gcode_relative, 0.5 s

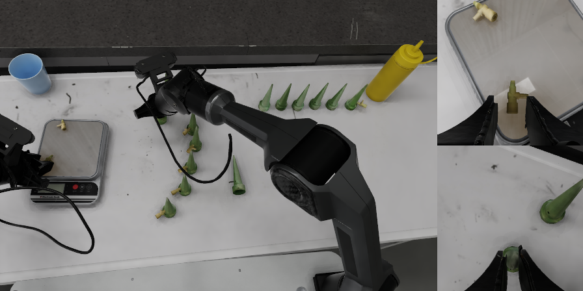R 431 52 70, 45 27 -85, 46 -89 -4, 11. L 300 303 52, 46 -30 -83, -55 -84 0, 25. Camera 2 5 718, 44 -11 -89, -8 -99 9

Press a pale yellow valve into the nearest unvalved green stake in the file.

T1 G91 G1 X-2.4 Y0.6 Z-5.5 A-0.4 B0.2 C0.0 S0.0
T2 G91 G1 X0.0 Y0.0 Z0.0 A0.0 B0.0 C0.0 S24.2
